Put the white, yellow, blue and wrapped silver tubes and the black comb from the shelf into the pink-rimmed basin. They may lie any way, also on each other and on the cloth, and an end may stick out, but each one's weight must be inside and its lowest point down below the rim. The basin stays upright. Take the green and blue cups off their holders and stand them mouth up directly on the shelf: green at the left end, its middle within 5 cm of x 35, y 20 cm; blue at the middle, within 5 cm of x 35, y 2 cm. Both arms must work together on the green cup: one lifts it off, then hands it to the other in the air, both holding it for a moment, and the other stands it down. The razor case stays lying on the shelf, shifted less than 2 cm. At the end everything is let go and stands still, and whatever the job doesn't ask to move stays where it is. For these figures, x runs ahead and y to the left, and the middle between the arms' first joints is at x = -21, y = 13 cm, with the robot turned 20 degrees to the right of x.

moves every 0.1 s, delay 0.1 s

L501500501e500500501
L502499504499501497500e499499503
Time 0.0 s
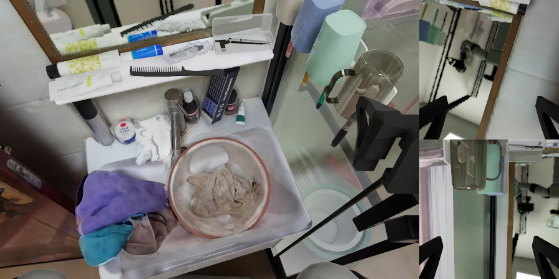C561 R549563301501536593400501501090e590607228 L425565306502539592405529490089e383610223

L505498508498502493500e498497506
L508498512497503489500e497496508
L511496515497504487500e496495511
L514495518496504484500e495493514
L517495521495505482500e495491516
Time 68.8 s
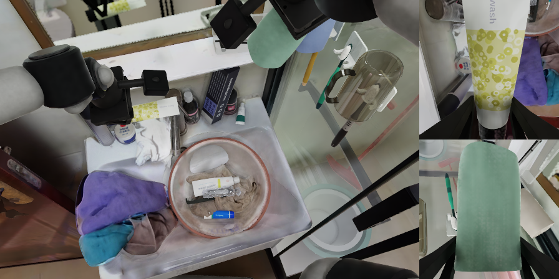C561 R528571345524584548450469581056e563531244 L453627337506598520521518404035e400556266

R490507498505497513490 L526521491498503497490
R488508498505496515490 L527523494498503497490
R490507498504497512490 L526520493498503497490
R491507498504498512490 L526522493497502498490
R489507498506497514490 L526523496498502498490
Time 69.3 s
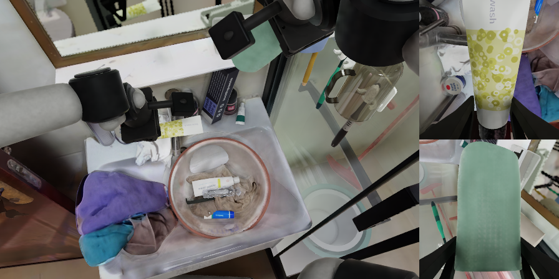C561 R524576345503583556455451575056e573539243 L464638334509598516517515403035e403564274

R490507498505497513490 L525520496498502497490
R490507498504497513490 L522523495498501497490
R489506499505497515490e521533504 L523525497498501498490
R491507498504497513490e519533504 L521522497498502498490
R493510499504498513490 L522524495498502498490
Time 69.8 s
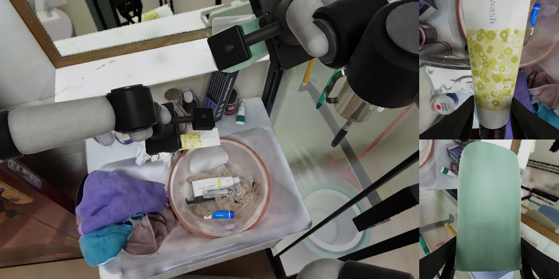C561 R518580345482575563464435567056e582551243 L475650332512598514515512402035e407574281

R491510499505497514490 L521527497498501498490
R492507498504497512490 L519525497498501498490
R491506498504497513490 L518526496498502498490
R489506498506497514490e510533500 L518528498
R490508497504497512490e509532500 L516525499
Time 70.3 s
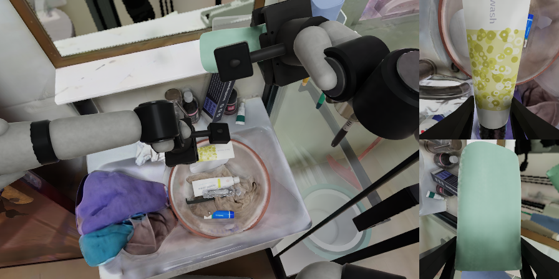C561 R515584345464563569477423559056e588564243 L483662331513598511514510401035e412584287

R492512498503497513490 L517527495499502498490
R491512499504496515490 L516530498499502498490
R491508497504497512490 L515525500499502498490
R492508497504497512490 L515528497499502498490
R490508498505497515490 L516530498500502497490
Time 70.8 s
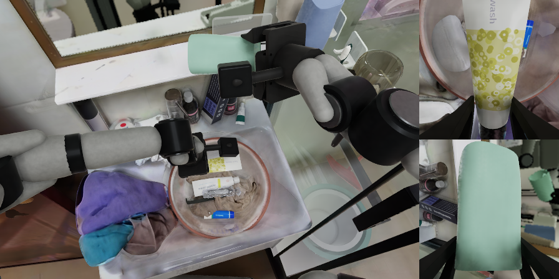C561 R510588344449547572492414551056e592577242 L488676330514599509513507401035e418594289

R492510498503497513490 L513526499
R492510498503497512490e500520498 L511529496
R491507498505497514490e499521499 L511531499
R494512500503498513490 L510527499
R492516500502497512490 L510529496498501498490
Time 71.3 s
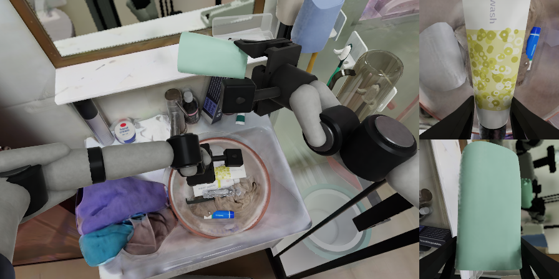C561 R506592343436526572511410542056e593586241 L492691330515598509512508401035e422603290

R490507499505496512490 L510528499
R492507500504497511490 L508526500
R497505501501499506490 L507516496
R497503501502499505490 L506512497
R496501501503498506490 L505512500
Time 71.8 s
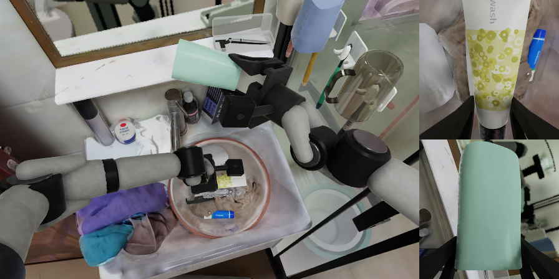C561 R503596343430511571525411538056e592589242 L494703329515598508512506401035e426611289

R496504501502498505490 L504513501
R497503501501499504490 L505511499
R497500501502499504490 L506508499
R497501501501499503490 L505506499
R498501501501499503490 L505506498
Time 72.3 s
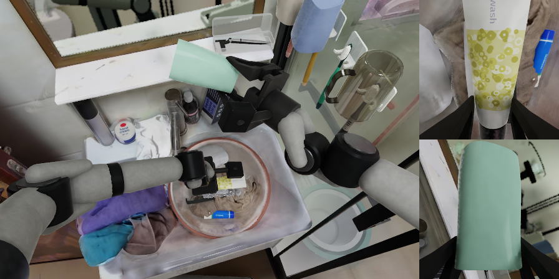C561 R501598342429503570531412536056e592589244 L494708330515598509512507401035e428613289

R498500501501499503490 L504506498
R499501502501499502490 L505506498
R498500501502499502490 L504505499
L504503500
L504500499
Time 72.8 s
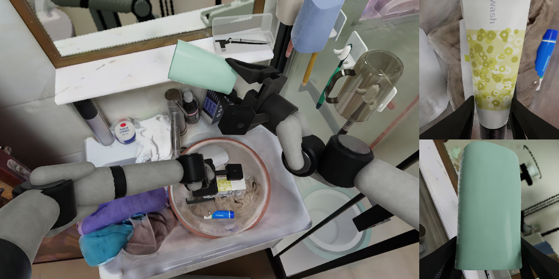C561 R501599342428499569535413534056e592589246 L494711330515598509512507401035e429615288

R500498502 L505499499
R500498502 L505499499
L505499499
L504499499
L504499499
L503499499
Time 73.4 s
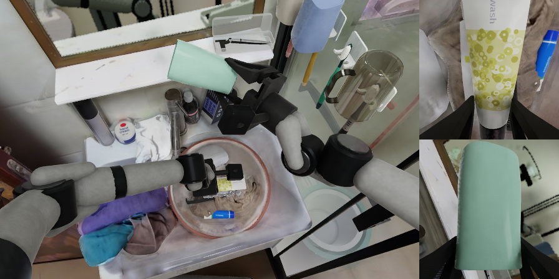C561 R501599343428498569535413534056e591589246 L494712330516598509512507401035e429615288

L503499499
L503499499
L503500499
L503500499
L502500499
L502499499
L502499500
hold
L501499500500501500540
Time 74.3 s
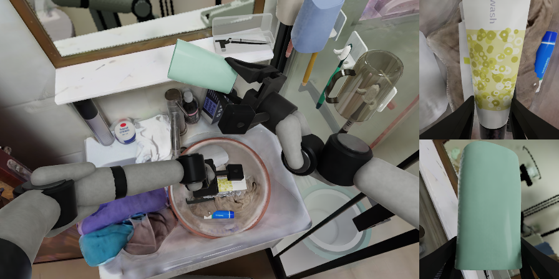C561 R501599343428498569535413534056e591589246 L495712330516598508512507401035e429615288

L501499500500501500540
L501487498500501499540
L501475496500501499530
L501462495499503497515
L495458495497505495507
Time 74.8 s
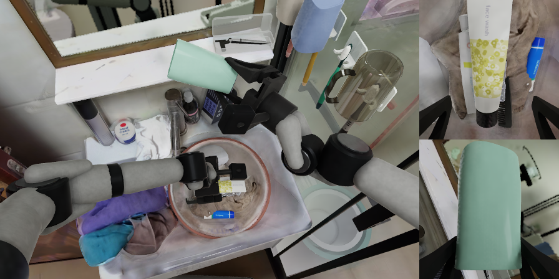C561 R501599343428498569535413534056e591589246 L497705328519598508509506401084e427612288

L493459495496508492500
L493463496496511490500
L493462494494511487500
L492459495493509485500
L490457498493504484500
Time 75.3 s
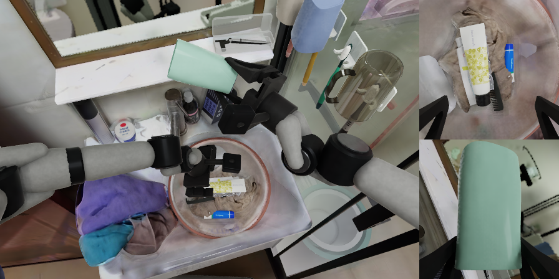C561 R501599343428498569535413534056e591589246 L496686325537593495491498400088e414598287

L490454502494500483500
L490458502494496483500
L489461503493493483500e473495479
L489464503493491483500e476498479
L489468500492490484500
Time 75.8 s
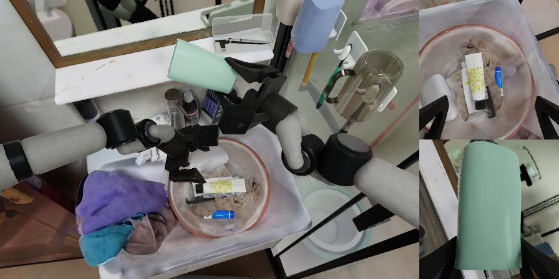C561 R501599343428498569535413534056e591589246 L492663327563577488493490401088e401590279

L489470500491490484500
L490466503492489484500
L490465505493489484500
L490466503493489484500
L489467504493489484500
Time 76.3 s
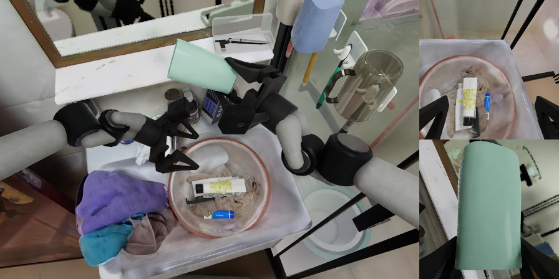C561 R501599343428498569535413534056e591589246 L488647328583555491505476403088e392587270

L490466505494489484500
L490466506494489484500
L490466505493489484500
L489466506493489485500
L489465506494489485500
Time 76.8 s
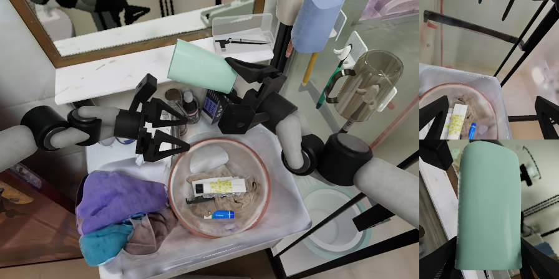C561 R501599343428498569535413534056e591589246 L484630330596529501513461409088e387583262

L489464506494489484500e492494484
L489466506493489484500e493494484
L489468506492489484500
L489467506492489485500
L490463509493489485500
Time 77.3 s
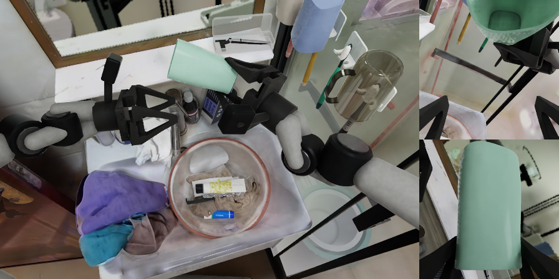C561 R501599343428498569535413534056e591589246 L479612334598502517516446417088e384579256

L491461511494490486500
L494462516496492489500
L498463519497495493500
L499477513499497497500
L500491505
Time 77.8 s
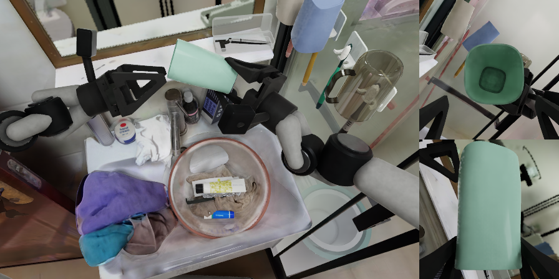C561 R501599343428498569535413534056e591589246 L476594340594486530515436424088e383575253

L499501501
L499502501
L499502501
L499502501
L499502501
L499502501
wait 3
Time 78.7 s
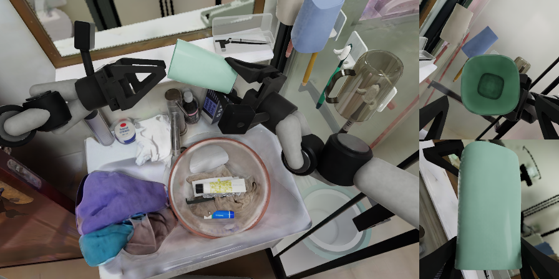C561 R501599343428498569535413534056e591589246 L477593341594486531515436424088e384574254

L508500502
L515500504
L518499504
L514499503
L510499503
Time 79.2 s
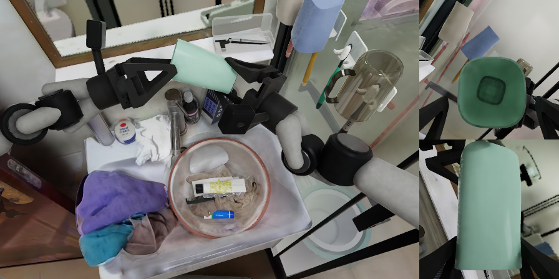C561 R501599343428498569535413534056e591589246 L481593342594486531515435425088e384577257

L509499502
L508500502
L508500502
L508499502
L507499502
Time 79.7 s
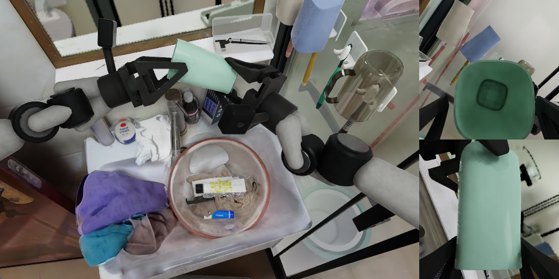C561 R501599343428498569535413534056e591589246 L485594343594486532515434426088e385580260

L504499501
hold
hold
hold
L501499500501500500460
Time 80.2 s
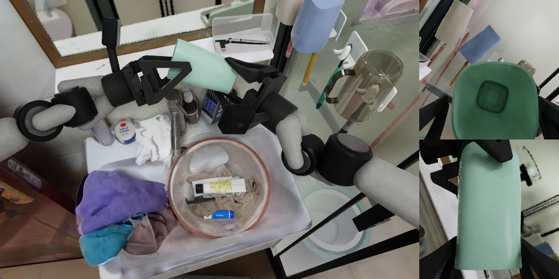C561 R501599343428498569535413534056e591589246 L487594343594486531515435426088e386581261

L501499500500500500460
L500500499500500500460
L500500500500500500460
L500500500500500500460
L500500500500500500460
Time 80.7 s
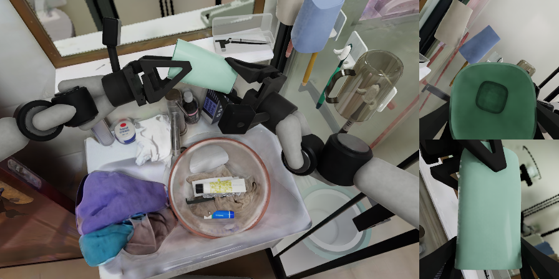C561 R501599343428498569535413534056e591589246 L487593343594486531515435425063e386581261

hold
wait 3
R500500500500500500525
R500500499500500500525 L500500499
R500500499500500500522 L499500499
R501500499500500500505
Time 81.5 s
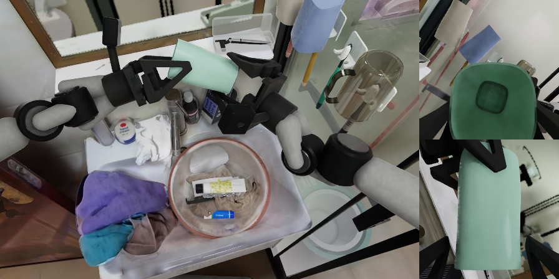C561 R501599343428498569535413534077e591589246 L487593343594486531515435425063e386580261

R506500496500501498500 L493497500
R511500492500501496500 L487494500
R512500496500504492500 L479491501500499502490
R511496502501506488500 L477489502499498503490
R508493503503506484500 L481489501500497505490
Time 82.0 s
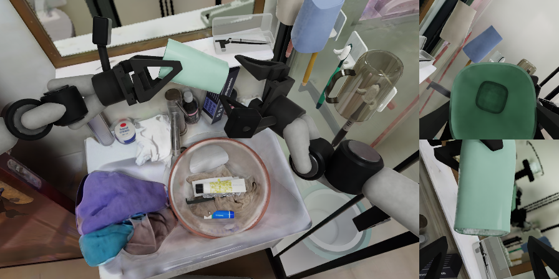C561 R505599342430504572529411534080e593592241 L482593344594488532517435426063e385577258

R509493505503507482500 L487493499499497506490
R509494506502508481500 L490496498498496508490
R508493505503508482500 L492496497498496510490
R508494505503508482500 L491495497497495511490
R509495505502508481500 L489495499497494511490
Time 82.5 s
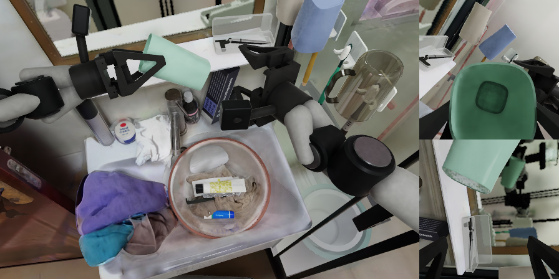C561 R509597345444521580504404528080e593589240 L474592345592503540533437429063e384569252

R509496506502508481500 L488495499498494512490
R508497505502507481500 L488496500497495512490
R507498505501507481500 L488495500497495512490
R508497505501508481500 L487494502498494512490
R507497505502508481500 L485495503498494512490
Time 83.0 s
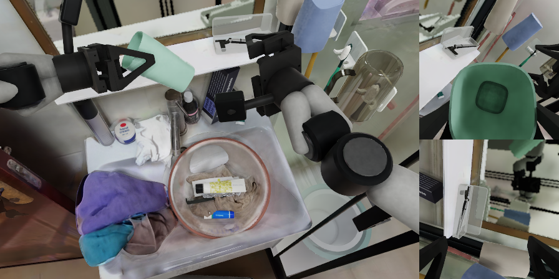C561 R515594348465534587477407527080e592586242 L468592345584525548553444437063e385563248

R508496505502507482500 L485495503498494512490
R508498505502507482500 L483495504498493512490
R509497505502508481500 L484495504498494511490
R508497504502507481500 L484495505497494511490
R508497504502507482500 L483496505497494512490
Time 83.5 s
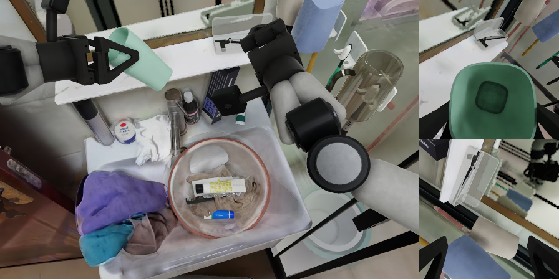C561 R520592351489539592451418529080e590581246 L459592348569545556572457446063e386559247

R510496504503507482500 L485495505498495512490
R510498504503507481500 L485494505498495511490
R510500504502507481500 L484495506498494511490
R509500504502507482500 L484495505498494512490
R509498503503506481500 L484495506498494512490
